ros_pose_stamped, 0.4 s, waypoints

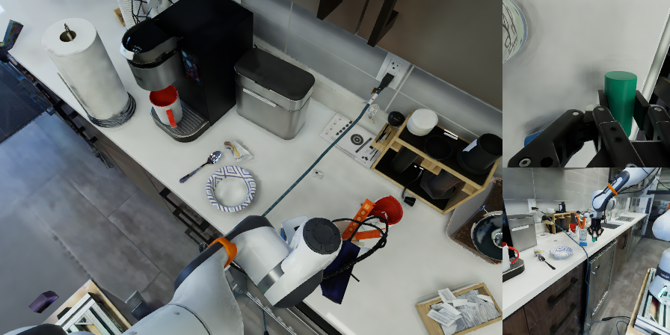R 515 -169 50, 0 -1 -100, -97 -24 1, 28. Camera 323 -171 944, 34 30 -89, 67 -75 0
pose: {position: {x: 0.5151, y: -0.1694, z: 0.0498}, orientation: {x: 0.788, y: -0.616, z: 0.001, w: 0.005}}
gripper: {position: 0.0285}

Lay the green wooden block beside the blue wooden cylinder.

pose: {position: {x: 0.5220, y: -0.1713, z: 0.0298}, orientation: {x: 0.783, y: -0.622, z: -0.001, w: 0.003}}
gripper: {position: 0.0003}
